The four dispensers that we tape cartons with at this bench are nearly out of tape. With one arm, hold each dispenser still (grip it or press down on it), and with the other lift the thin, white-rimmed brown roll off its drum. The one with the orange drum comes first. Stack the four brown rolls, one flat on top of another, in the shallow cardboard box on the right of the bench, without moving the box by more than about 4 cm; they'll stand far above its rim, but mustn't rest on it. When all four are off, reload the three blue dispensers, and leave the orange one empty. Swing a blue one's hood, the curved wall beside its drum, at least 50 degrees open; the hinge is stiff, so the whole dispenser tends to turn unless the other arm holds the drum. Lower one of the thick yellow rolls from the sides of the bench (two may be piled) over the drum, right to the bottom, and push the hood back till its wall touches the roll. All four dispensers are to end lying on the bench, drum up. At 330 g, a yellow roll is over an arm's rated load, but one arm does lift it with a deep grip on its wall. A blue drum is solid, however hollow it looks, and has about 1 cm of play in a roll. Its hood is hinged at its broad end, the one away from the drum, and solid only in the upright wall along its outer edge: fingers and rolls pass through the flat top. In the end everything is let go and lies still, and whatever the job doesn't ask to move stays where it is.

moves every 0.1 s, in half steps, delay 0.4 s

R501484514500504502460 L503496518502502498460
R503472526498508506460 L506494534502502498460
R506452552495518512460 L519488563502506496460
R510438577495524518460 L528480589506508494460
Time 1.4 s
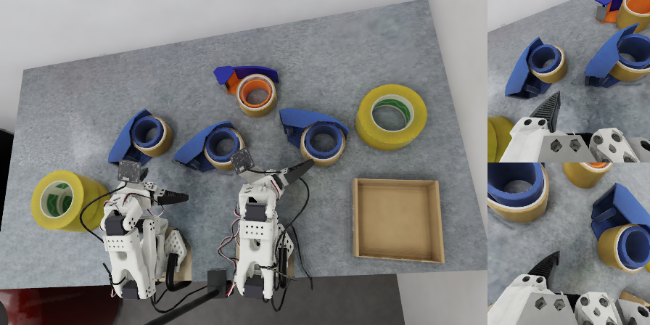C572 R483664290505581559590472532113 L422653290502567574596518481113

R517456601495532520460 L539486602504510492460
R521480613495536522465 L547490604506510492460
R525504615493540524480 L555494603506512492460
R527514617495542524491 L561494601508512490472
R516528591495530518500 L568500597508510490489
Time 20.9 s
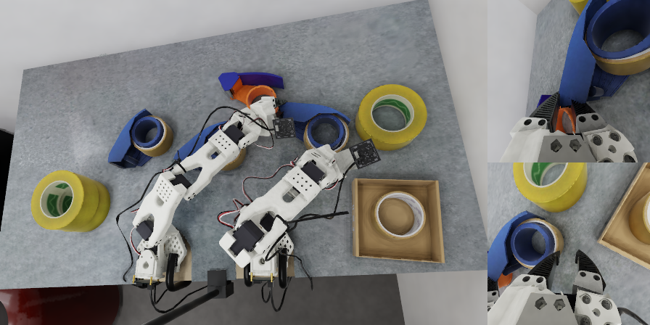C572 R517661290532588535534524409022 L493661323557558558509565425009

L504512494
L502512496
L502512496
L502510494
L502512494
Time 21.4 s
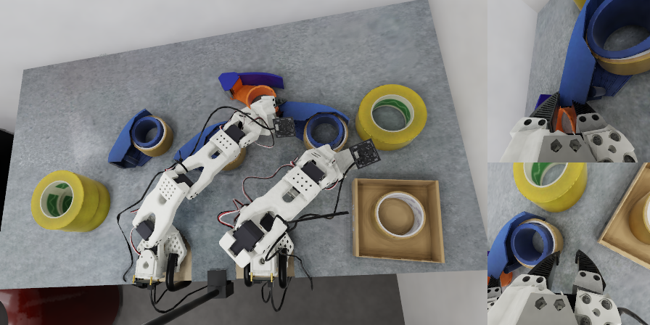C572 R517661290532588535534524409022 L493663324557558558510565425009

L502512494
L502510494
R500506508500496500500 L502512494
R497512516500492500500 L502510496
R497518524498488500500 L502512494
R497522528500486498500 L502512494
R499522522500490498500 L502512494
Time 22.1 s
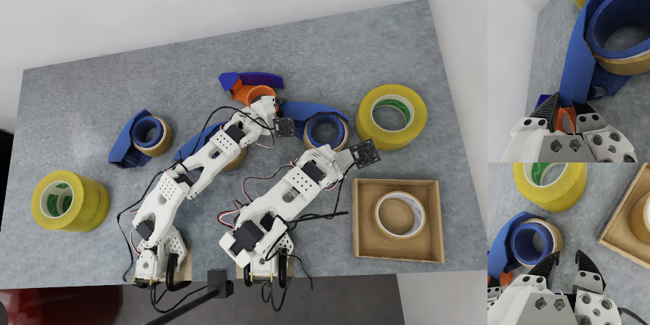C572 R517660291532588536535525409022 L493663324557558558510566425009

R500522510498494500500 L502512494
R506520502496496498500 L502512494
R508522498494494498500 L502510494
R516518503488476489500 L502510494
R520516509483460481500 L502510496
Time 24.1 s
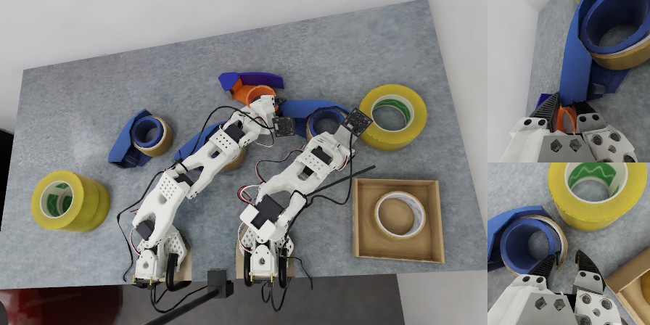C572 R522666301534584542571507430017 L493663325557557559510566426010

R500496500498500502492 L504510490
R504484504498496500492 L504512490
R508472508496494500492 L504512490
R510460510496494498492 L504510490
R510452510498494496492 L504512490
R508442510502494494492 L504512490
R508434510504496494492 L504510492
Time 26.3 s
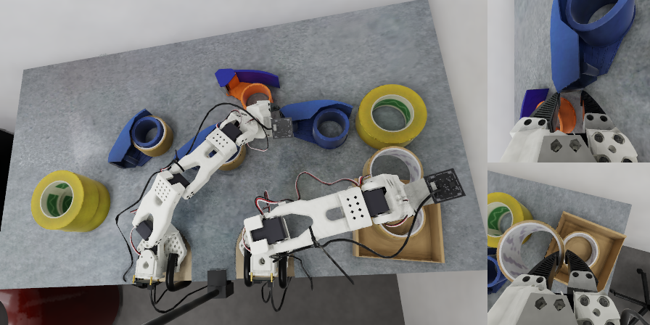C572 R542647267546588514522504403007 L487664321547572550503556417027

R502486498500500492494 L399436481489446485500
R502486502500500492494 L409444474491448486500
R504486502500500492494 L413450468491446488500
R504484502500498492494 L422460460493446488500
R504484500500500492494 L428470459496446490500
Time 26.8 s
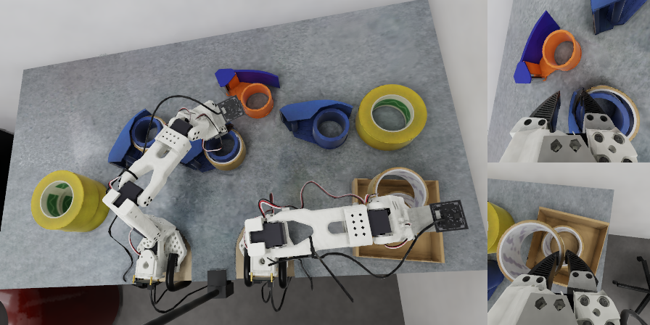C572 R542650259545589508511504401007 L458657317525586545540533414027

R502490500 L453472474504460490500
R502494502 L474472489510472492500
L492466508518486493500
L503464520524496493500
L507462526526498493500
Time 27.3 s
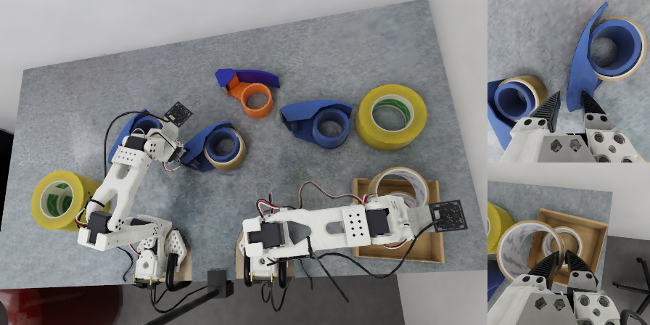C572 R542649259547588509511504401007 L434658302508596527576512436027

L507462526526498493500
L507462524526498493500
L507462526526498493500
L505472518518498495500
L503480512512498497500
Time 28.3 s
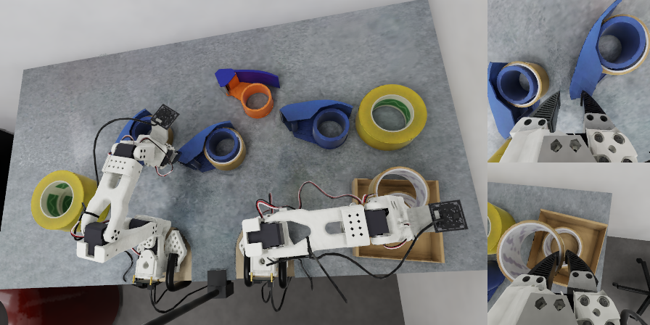C572 R542649259548588509511504401007 L432655301507595531582512444027

hold
hold
R502504490 L500512500502498498500
R505508480496504498494 L502526498
R507514470496506500494 L502542492
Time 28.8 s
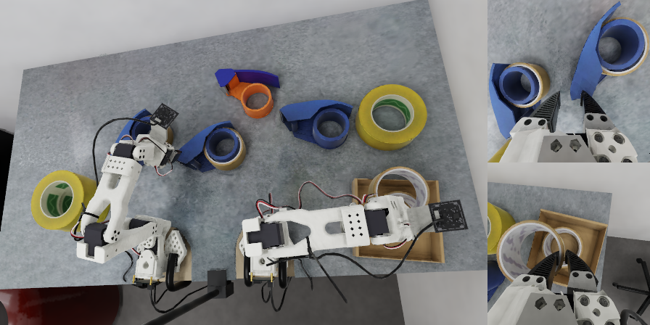C572 R542649259548587509511504401007 L432654301507594532582512444027

R508520464494506502494 L504548490
R505524468496506502494 L507538486496504500485
R501532474496506504494 L509530484494508502485
R499530486 L507518488496506502490
R494528496 L504512490
R496518500500500504514 L502508492496502500487
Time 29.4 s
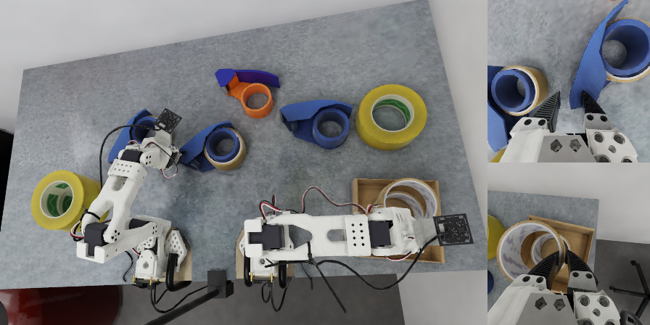C572 R545649253553585504508500400007 L432660302509592537583514446024

R496512500500500506513 L500506492496502502487
R496510498500500504510 L500506494496502502495
R496510500 L500508494
R496508500 L500506492
R496510500 L500506494
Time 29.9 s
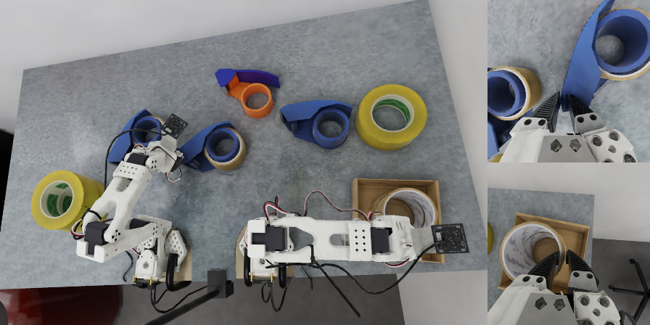C572 R545653251553585502505499400012 L434662301510593536581514443004

R496508500 L500506496
R496506500 L500504496
L500504496
L500502496
L500502496
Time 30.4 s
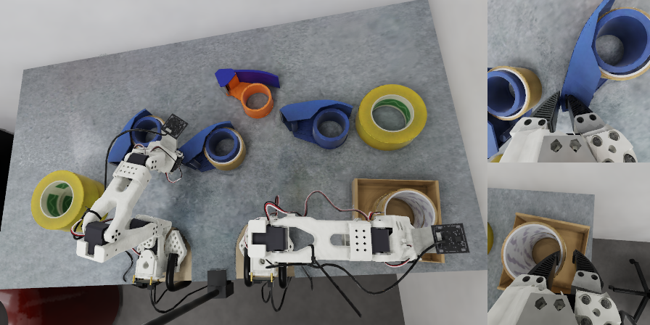C572 R545654251553585502506499400018 L434662301510593536581514443004

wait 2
R502494502
R504488504
R503468514500494500500
R505448524500490500500
R498444554504482496505
R488448582506474496505
R469456601508468500500
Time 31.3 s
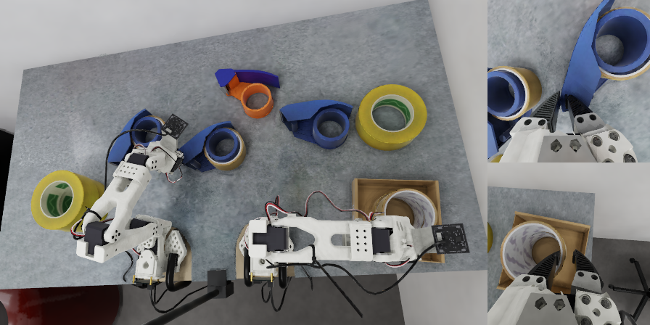C572 R545653251551586502506499400018 L434662301510593536581514443004

R459458608510466498500
R445470608510464500500
R435476603510462500500
R420486594510460502500
R408492588510460506500
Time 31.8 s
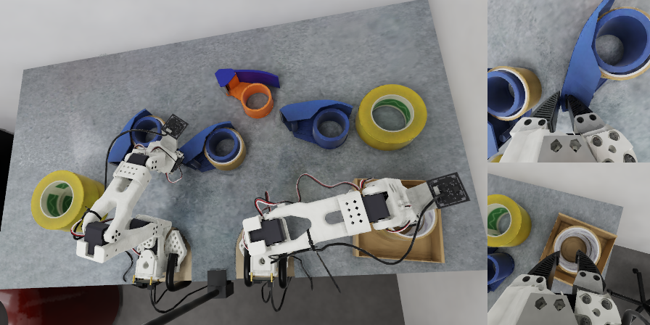C572 R541643269547587516528502404022 L434662301510593536581514443004

R399498573506460508500
R393500561506460508500
R390502547506460508500
R388504535504460508500
R391522521502462508500
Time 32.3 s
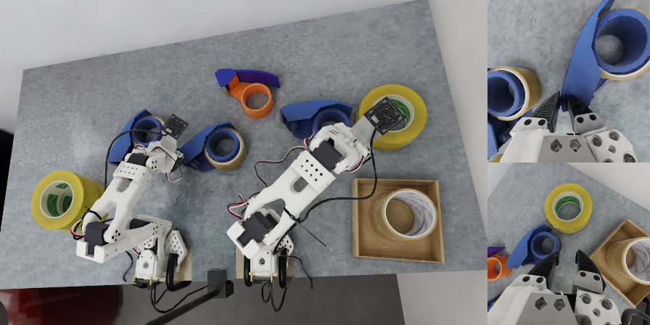C572 R522639295535585539561511422022 L434662301510593536581514443004

R393540509502462508500
R400558497502464508500
R406566490502466508500
R423560484500470506500
R439548485500474504500
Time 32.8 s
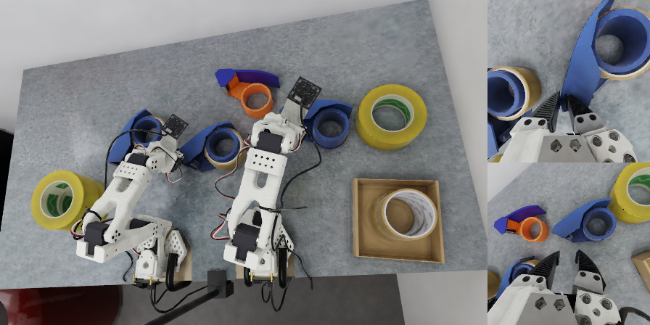C572 R493643305511587549585518450022 L434662301510593536581514443004

R460530490500484504500
R478516495500492502500
R490504500
R496500498
hold
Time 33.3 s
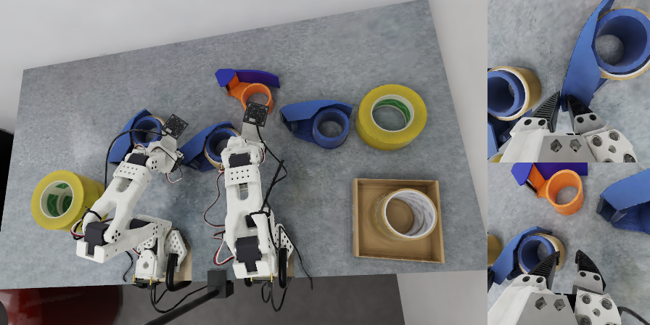C572 R473658303493587550594522475022 L434662301510593536581514443004

hold
hold
hold
R490508500500496500500
R486518497500492500500
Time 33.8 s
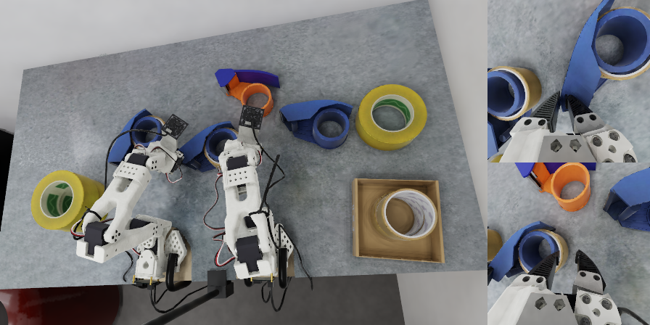C572 R472659303491586550595522478022 L434662301510593536581514443004

R486526495500492500500
R486530495498492500500
R496528498
R504524502500498498500
R506520510503482488500
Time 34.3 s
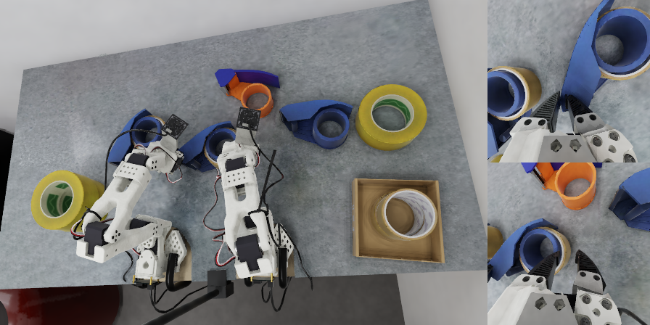C572 R470661303489586550596523482022 L434662301510593536581514443004

R505516516503466476500
R503508524507460474500
R503510522505458474500
R504508510501476484500
R502510496494492494500
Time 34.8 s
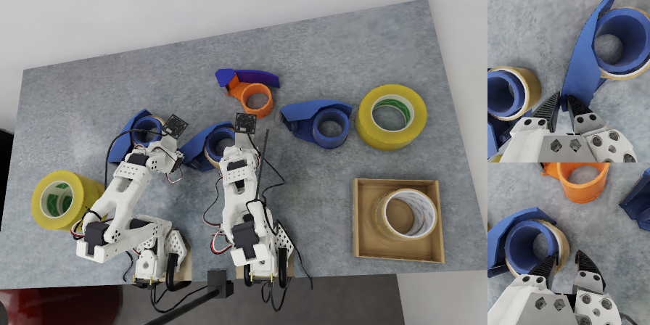C572 R469668304489586550598517493022 L434662301510593536581514443004

R502510492492498496500
R502510492494498496500
R502510494494498498500
R502510494494498498500
R502508496
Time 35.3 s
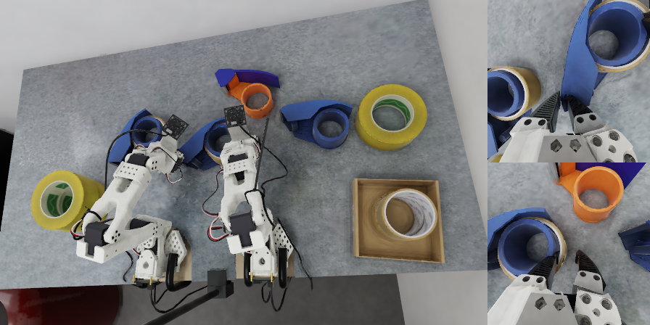C572 R469667309489583554599505513022 L434663301510593536581514443004

R502506494
R502506496
R500506496
R498502498498500500478
R498498502500500502478
R498498500500500500488
R498500500500500500494
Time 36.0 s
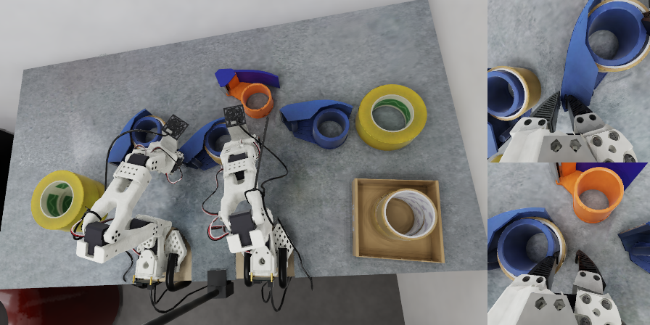C572 R469667309489583554599504514022 L434663301510593536581514443004

R498496502500500500494
R498492502500500500494
R496480504
R496468510
R495454512502500500494
R495444512
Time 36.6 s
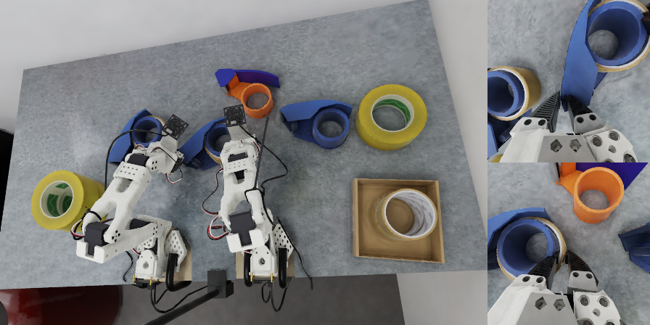C572 R469667309489584554599504514007 L434663301510593536581514443003

R493434514510498502494
R493428514512500503494
R503430512514504505494
R516436509516508503494
R534448504514518503494 L498500502502498500525
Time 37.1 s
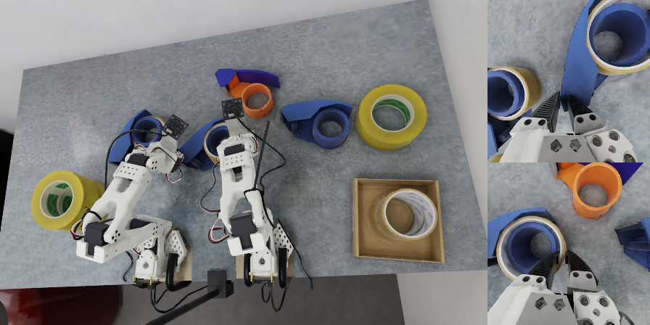C572 R470663307491589544599503513007 L434663301510593536581514443004

R550456502514528503494 L496500502500498500525
R572458507516538503494 L494492508502496500519
R589456514516546501494 L493484512504494498505
R606454511514552499494 L491468514506492498500
R614456503512556499494 L493454516508494498500
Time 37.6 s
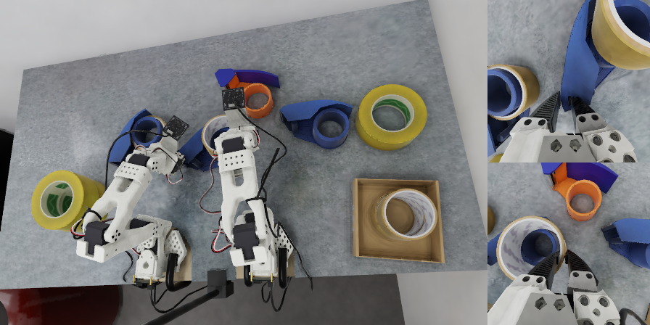C572 R474653307494589545600503506007 L434664300509594534581513442016

R619456487510558498494 L479440523508490500500
R619456475510556496494 L465432528508486500500
R618456459510556494494 L434442535506478504500
R615458447508556494494 L408458538502470506500
R609456431508556492494 L393476525498466506500
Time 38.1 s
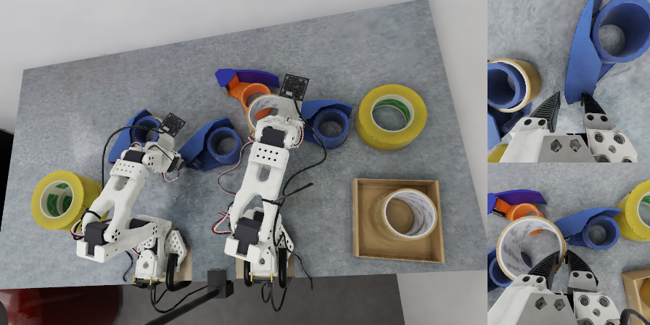C572 R500646306515588545593504462007 L432660299507595529583511445027

R604456417508556492494 L383484515498466506500
R590458406506556490494 L388498501498468504500
R577460397506554490494 L392506493500470504500
R553470398504550490494 L420508490500478504500
R535480401504544490494 L446502494504486504500
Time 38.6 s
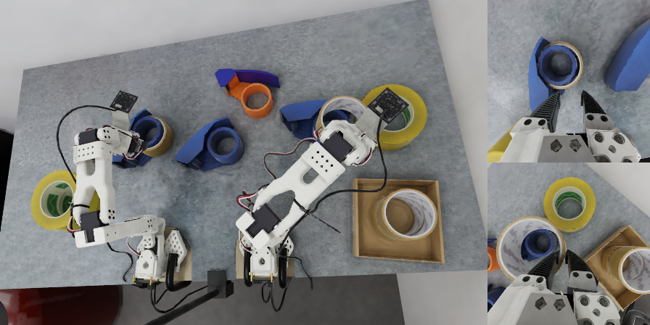C572 R529640292535588532562504422007 L410651305497597526593512466027

R518486421502534490494 L472496499506494504500
R509492438502528490494 L486490505508498504500
R502490460502518490494 L492490508508498504500
R501482476503512486494 L494488508508498504500
R503480488503506486494 L494488508508500504500
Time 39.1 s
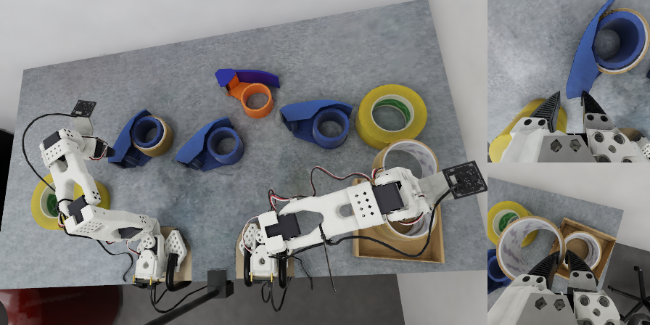C572 R544638267544589513522504403007 L391655302492598518598511483027

R504478494501502486494 L492490506506500504500
R504476498503502486494 L494490506506498504500
R504476498503502486494 L496494504
R504476496503502486494
R504476496503504486494
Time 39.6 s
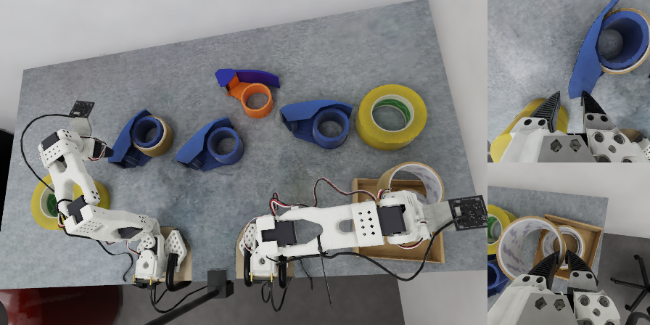C572 R543641259543590508512503401007 L390655303492598519598512484027

R504486498502502492494
R502490500
R502492498
R500496500
hold
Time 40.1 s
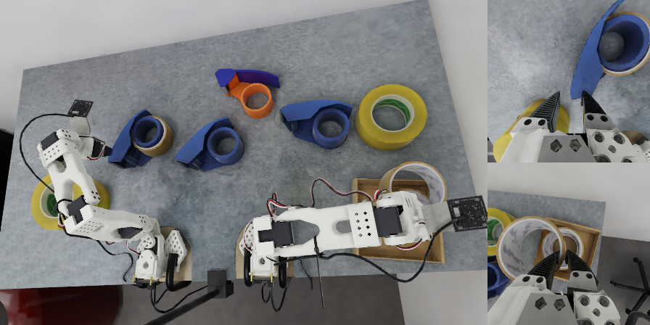C572 R544639259547588508512503401007 L390654303491597520598513484027

hold
hold
hold
R500504490500502500494 L502512496
R501508482498504498494 L504526494
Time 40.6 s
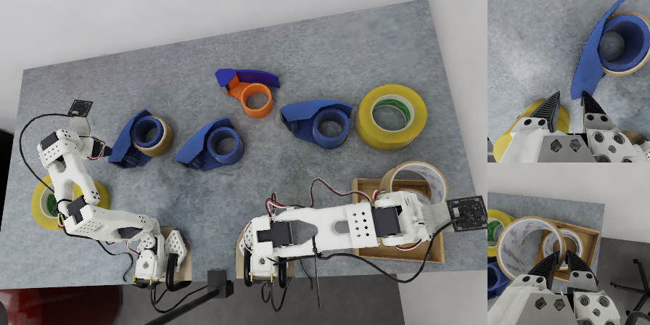C572 R544638259548587509512503401007 L390654303491597520598513484027

R499514472498508494494 L507538488
R498518466496508494494 L508544490
R497522470496508496494 L514534493496504498485
R497524476496506498494 L518526495496506498485
R497522488 L514516497496504498490
R496520496 L512506497
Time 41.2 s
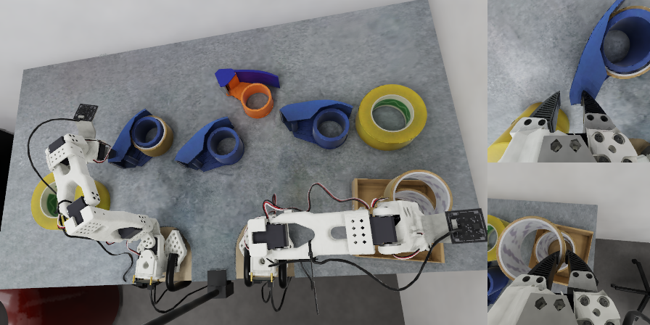C572 R544640254552585505506502400007 L390659303489597522598514485027

R498512500500498500514 L508502496498504498486
R498504502500498500513 L508504496498504500486
R498504500500498502510 L506504496498502498495
R498504500 L506502498
R498506500 L506502498
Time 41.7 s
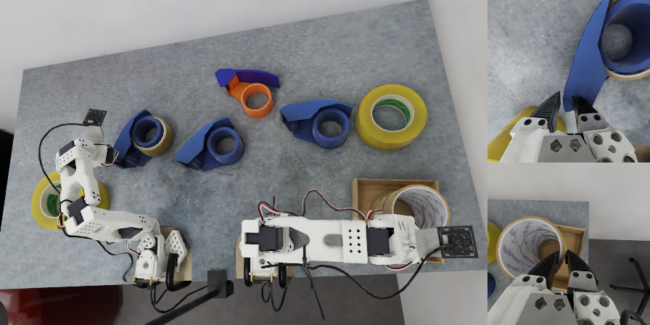C572 R544644250555584502502501400008 L391663302490597522598514484009

R498506500 L506502498
L506502498
L504502498
hold
hold
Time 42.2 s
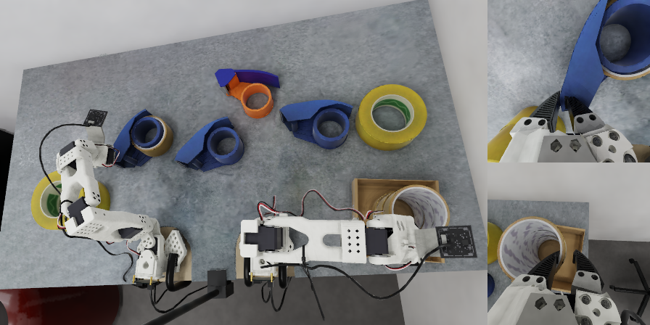C572 R544644250555583502502500400018 L391663302490597522598514483003

hold
R502492504
R504484506
R509464516500494498500
R507452526502490500500
R509454562504480498500
R508462592506472498500
R497470614508466498500
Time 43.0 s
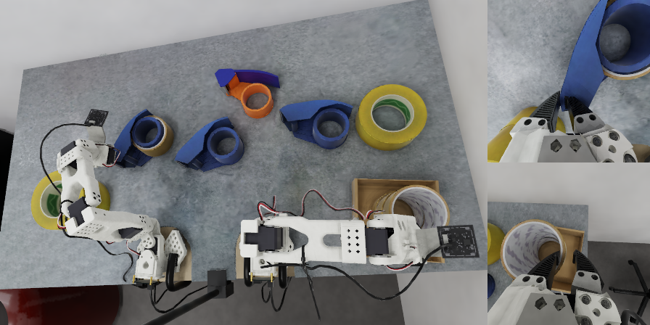C572 R545642250556583502503500400018 L392663302490597522598514483003

R488474622510464498500
R474480623510462500500
R462482622510462500500
R451488616510464502500
R443494609508466504500
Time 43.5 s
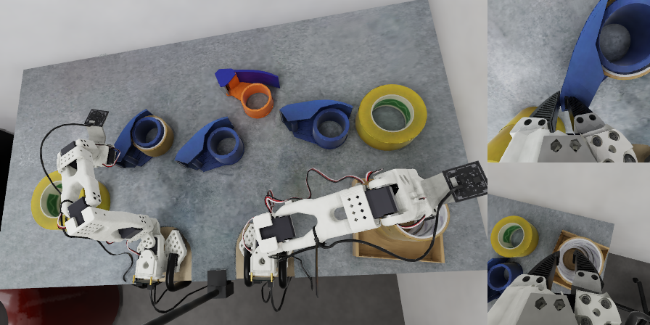C572 R546632271556581519528503404018 L392663302490597522598514483003

R431500603508464504500
R421500598510464502500
R412500590510466504500
R406502584508466504500
R398502575508464506500
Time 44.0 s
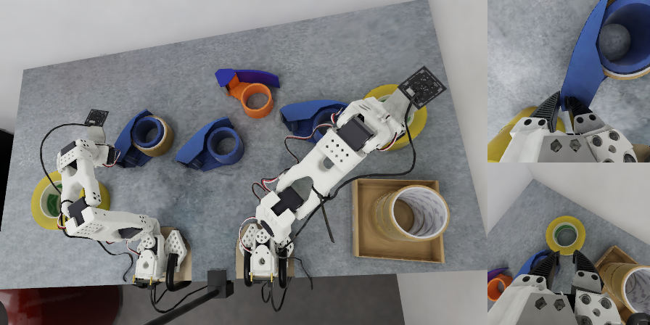C572 R534629302544579543560511420018 L392663302490597522598514483003

R391500571510466506500
R383498559510466506500
R378500550508464506500
R374500538506464508500
R371500528506464508500
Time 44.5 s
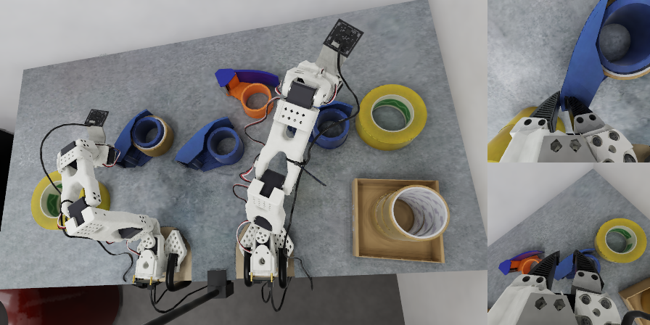C572 R510629324523577559582517445018 L392663302490597522598514483003

R373514514504466508500
R376530504502468508500
R384552491496470508500
R389558485498472508500
R391566475494472506500
